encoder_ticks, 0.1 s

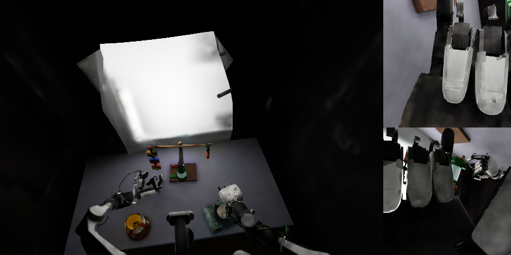R joints -27 -3 6 -88 -26 29, 266 -209 187, -4 48 -87, -99 -10 -1, 77, tips 40 118 69, 42 14 77, 27 72 3, 40 72 -13, 54 69 -27. L joints 60 -79 104 48 -72 134, 521 168 89, 92 -27 -27, -28 -96 -1, 66, tips 28 -109 70, 25 -18 73, 28 -67 7, 43 -64 -4, 59 -60 -15. Camera -71 -33 1175, 65 -4 -76, -9 -100 -3
1736,2011,2116,1041,1747,2383,77,40,118,69,42,14,77,27,72,3,40,72,-13,54,69,-27,2731,1144,3231,2597,1228,3578,66,28,-109,70,25,-18,73,28,-67,7,43,-64,-4,59,-60,-15

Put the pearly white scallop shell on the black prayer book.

1812,2028,2110,1171,1751,2248,83,40,118,69,42,15,77,27,72,3,40,72,-13,54,69,-27,2731,1144,3231,2597,1228,3578,71,28,-109,70,25,-19,73,28,-67,7,43,-64,-4,59,-60,-15
